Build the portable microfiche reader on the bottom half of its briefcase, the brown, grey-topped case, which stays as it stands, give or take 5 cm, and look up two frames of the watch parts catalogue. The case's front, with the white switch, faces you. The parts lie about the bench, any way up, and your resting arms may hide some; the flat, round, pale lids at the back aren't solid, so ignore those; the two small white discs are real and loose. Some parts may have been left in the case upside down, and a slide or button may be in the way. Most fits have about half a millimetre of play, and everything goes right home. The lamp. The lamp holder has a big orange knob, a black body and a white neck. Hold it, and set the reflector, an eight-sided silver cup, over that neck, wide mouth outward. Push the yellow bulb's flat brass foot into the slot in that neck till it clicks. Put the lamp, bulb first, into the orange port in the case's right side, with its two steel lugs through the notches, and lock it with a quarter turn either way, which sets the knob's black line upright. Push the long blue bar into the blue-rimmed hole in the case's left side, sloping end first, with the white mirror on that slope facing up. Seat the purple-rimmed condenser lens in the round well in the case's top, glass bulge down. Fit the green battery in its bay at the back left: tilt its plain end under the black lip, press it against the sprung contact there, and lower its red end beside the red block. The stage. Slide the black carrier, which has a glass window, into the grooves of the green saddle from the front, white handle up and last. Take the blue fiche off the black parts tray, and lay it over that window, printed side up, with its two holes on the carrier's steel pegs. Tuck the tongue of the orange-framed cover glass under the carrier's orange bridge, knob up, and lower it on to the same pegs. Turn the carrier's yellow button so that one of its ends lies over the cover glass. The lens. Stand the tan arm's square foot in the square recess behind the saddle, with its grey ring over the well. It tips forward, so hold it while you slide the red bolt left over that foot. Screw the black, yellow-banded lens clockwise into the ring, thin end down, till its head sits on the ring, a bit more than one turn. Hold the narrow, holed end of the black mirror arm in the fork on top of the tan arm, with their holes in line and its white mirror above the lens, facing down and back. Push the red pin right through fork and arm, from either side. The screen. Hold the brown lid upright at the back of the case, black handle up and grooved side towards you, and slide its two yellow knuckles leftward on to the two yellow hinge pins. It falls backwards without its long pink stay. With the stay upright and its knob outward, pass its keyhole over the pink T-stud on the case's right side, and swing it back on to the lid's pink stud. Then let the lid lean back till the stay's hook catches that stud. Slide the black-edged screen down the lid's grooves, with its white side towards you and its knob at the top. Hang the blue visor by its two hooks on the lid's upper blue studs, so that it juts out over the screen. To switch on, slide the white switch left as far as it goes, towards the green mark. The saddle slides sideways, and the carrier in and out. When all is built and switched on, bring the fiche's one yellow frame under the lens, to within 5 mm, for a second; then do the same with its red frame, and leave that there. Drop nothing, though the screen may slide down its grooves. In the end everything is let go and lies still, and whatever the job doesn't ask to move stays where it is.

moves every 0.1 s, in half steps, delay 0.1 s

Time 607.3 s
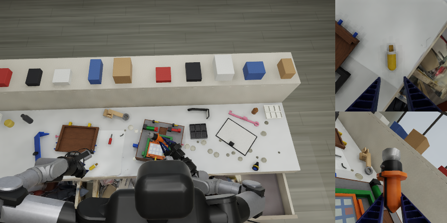C566 R494797347431498572555434551026e592761269 L394823313524595518561500421039e374701263

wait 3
L500504500
L502508502
L502510502
L502510502
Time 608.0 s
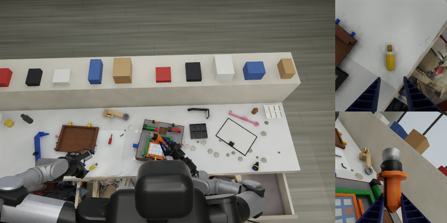C566 R494797347431498572555434551026e592761269 L394825312524595518561499421039e374701264

L500510502500498502500
L500510502
L504510504
L502510506
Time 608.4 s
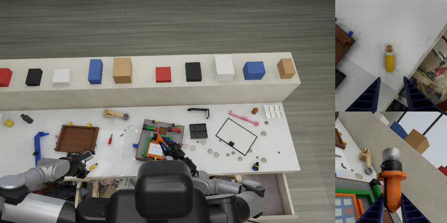C566 R494797347431498572555434551026e592761269 L395827312523596517562499421039e374703265

L500506504
L500506504
L502508502
L502510502
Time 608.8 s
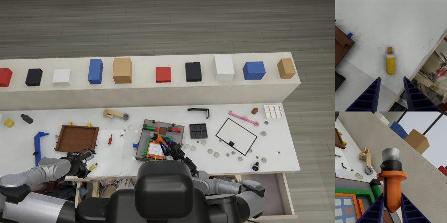C566 R494797347431498572555434551026e592761269 L395828313523596518562500421039e374704266

L500510502
L502510504
L502510504500498500500
L502510502
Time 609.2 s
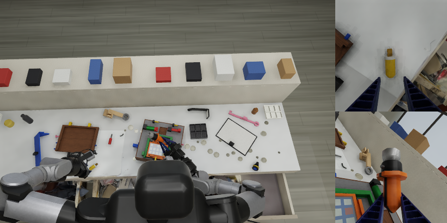C566 R494797347431498572555434551026e592761269 L396830313523596518562499422039e375705267

L500510502
L500510502
L500510504
L500510502
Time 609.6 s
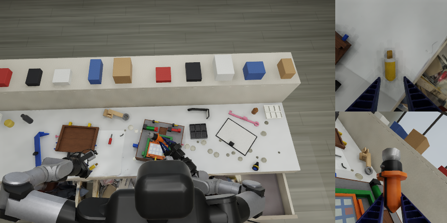C566 R494797347431498572555434551026e592761269 L396832314523596518562499422039e375707268

L502510502
L502510502
L502510504
L500510504
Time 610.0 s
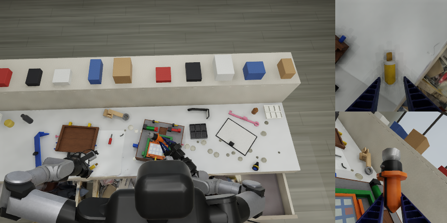C566 R494797347431498572555434551026e592761269 L397834314523596518562499422039e375708269

L500510502
L500508502
L500504502
hold
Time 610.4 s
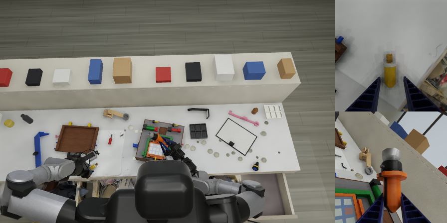C566 R494797347431498572555434551026e592761269 L397835314523596518562499422039e375710270

hold
hold
L498500502502500500461
L500500500500500500461
L500500498500500500476
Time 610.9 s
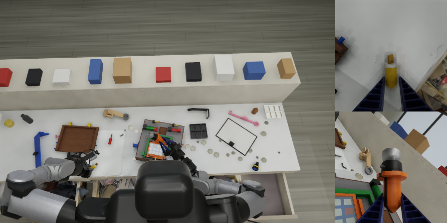C566 R494797347431498572555434551026e592761269 L397836315523596518563500422021e375710270

L500500500500500500484
L500500500500500500484
L500500500500500500484
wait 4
L502474500
L504446502502502502490
L517434517514512505490
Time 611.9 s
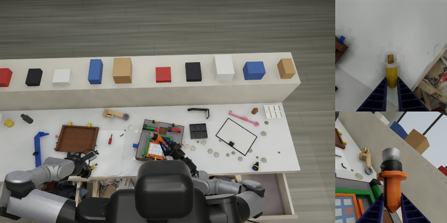C566 R494797347431498572555434551026e592761269 L397832314523596518563500422017e375707269

L533438524522522507490
L543452526526526509490
L544464529528526510490
L548468529528528510490
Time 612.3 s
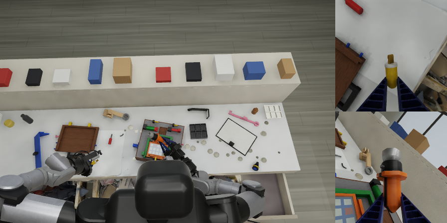C566 R494797347431498572555434551026e592761269 L402821319519594530550517415017e374700264

L545468527526528509490
L543470526526528509490
L540470528526526509490
L541470526526526509490
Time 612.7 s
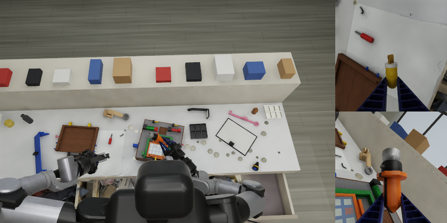C566 R494797347431498572555434551026e592761269 L410815325520588544529537412017e374700262

L541470526526526509490
L541470526526526509490
L540470528525526511490
L541470526525526511490
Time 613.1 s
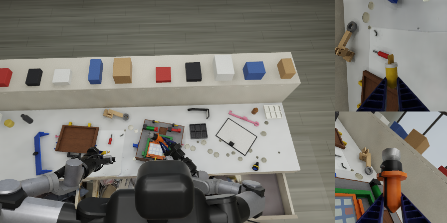C566 R494797347431498572555434551026e592761269 L418809331522580556508555417017e373703260

L541470526528526510490e489566439
L538468530530526510490e494572436
L534464532530526510490e499568440
L533466528528524510490
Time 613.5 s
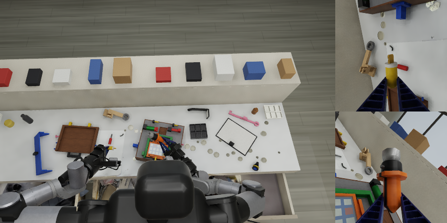C566 R494797347431498572555434551026e592761269 L426804336528572564489568428017e372713252

L536468528528524510490
L538468528528524510490
L534468530528524510490
L534468530525524511490
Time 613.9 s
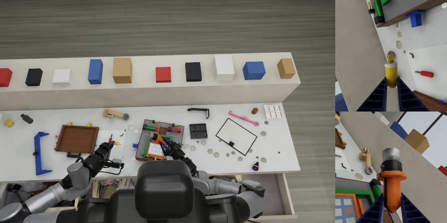C566 R494797347431498572555434551026e592761269 L434798341536561571472579446017e373724245

L534468530525524511490
L538466532528526510490
L534468532528526510490
L534468530527526512490
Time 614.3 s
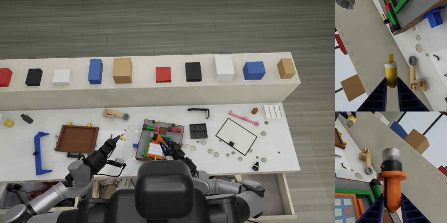C566 R494797347431498572555434551026e592761269 L443791348546549574455585472017e375731245

L536470528527526512490
L538470528528526510490
L536470530526526509490
L536470530525526511490
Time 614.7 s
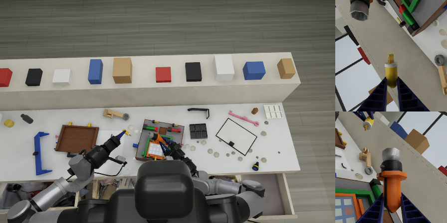C566 R494797347431498572555434551026e592761269 L451784353557538572445584499017e376734249

L536470528527526512490
L535476524525524511490
L533482520522520509490
L527484516518516507490
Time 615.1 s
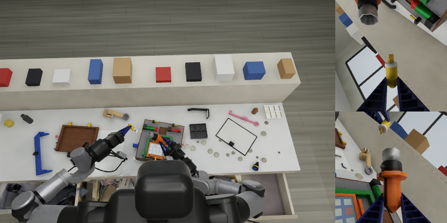C566 R494797347431498572555434551026e592761269 L459779358567531567441577524017e377735257

L520498505510510505490
L516506497504504502490
L514510493
L512506495502502500490
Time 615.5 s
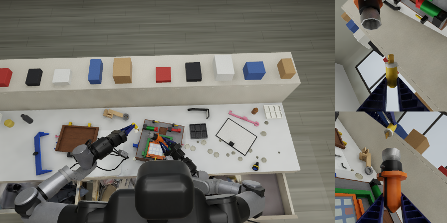C566 R494797347431498572555434551026e592761269 L463779359571528565441574533017e378736260

L510506495e502498508
L508506496e500496508
L506506496502502500490
L506504496
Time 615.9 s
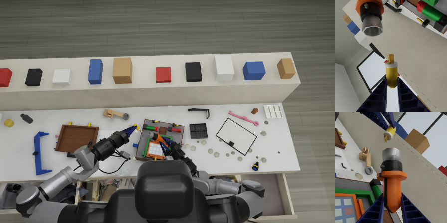C566 R494797347431498572555434551026e592761269 L465780358571528564441573534017e379737260

L508504498
L504502498
hold
hold
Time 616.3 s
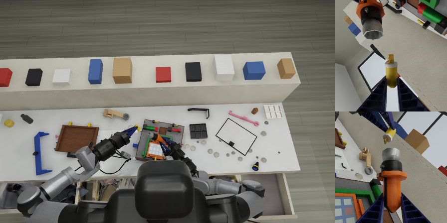C566 R494797347431498572555434551026e592761269 L466781357572527564441573534017e379738260

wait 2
R492506496487496509490
R484510491475494519490
R483510489471494520490
R481508489471494522490
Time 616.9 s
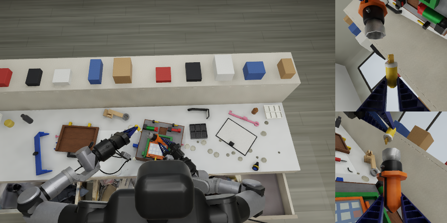C566 R493799346429500571558443558026e592760270 L466781357572527564441573535017e379738260

R481510489473492523490
R481512489473492521490
R483512489473494519490
R481510489473494521490
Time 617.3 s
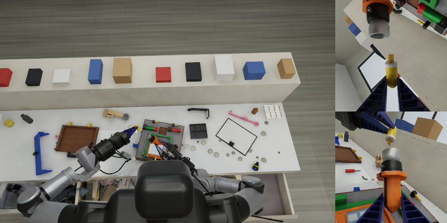C566 R488801343425503566563471572026e592759273 L466781357572527564441573535017e379738260

R481512489473492521490
R481512489473492521490
R481510489473494521490
R478508491473494519490
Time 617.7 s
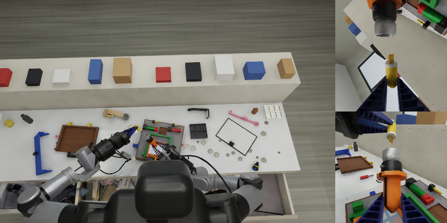C566 R484803341422505562562498578026e591758277 L466781357572527564441573535017e379738260

R474488505485496511490
R469470520496498506490
R479474517
R492488506
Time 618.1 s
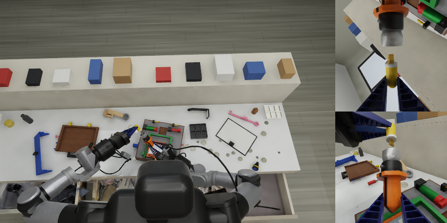C566 R479801342420505560560511579026e589758280 L466781357572527564441573535017e379738260

hold
hold
L502504498500502502490
L504506496500502504490
L508508494
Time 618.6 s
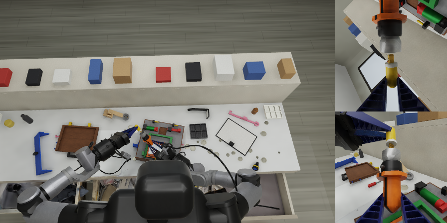C566 R479801343420504560560511579026e589758281 L466781357572528564440572535017e379738261

L508508492500500504490
L508508492
L506504496
L506504496500502500490
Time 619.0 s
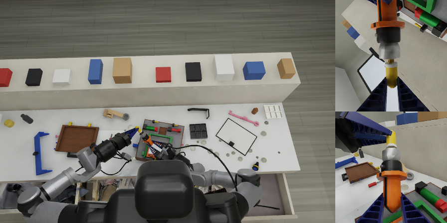C566 R479800343420504560560511579026e589758281 L467783356571530564439571535017e379738260

L506506494e500498504
L506506496
L506506496
L506504496
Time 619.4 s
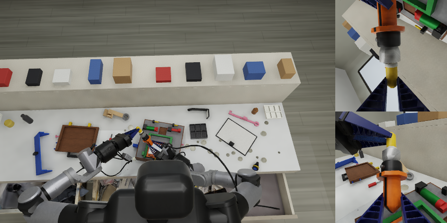C566 R479800343420504560560511579026e589758281 L468784355571530563439570536017e380738261

L506506496
L504506496
L504506496
L504506496
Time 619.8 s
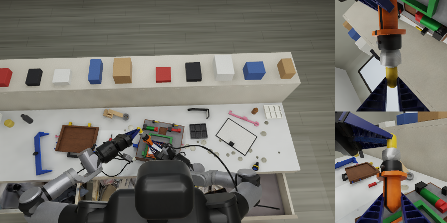C566 R479801343420504560560511579026e589758281 L468784355571530563439570536017e380739260

L504506496
L504508496
L506510494
L506510494
